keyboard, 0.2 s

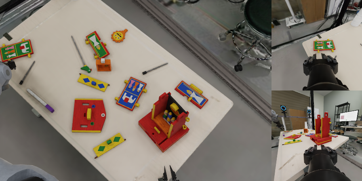R 121 1292 272, -14 21 97, 99 1 14, 20. L -557 1286 724, -21 77 60, 94 0 33, 27. Camera 1335, 0 91 42, 100 0 0

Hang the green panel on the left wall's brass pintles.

R> x1 L> f5 w3
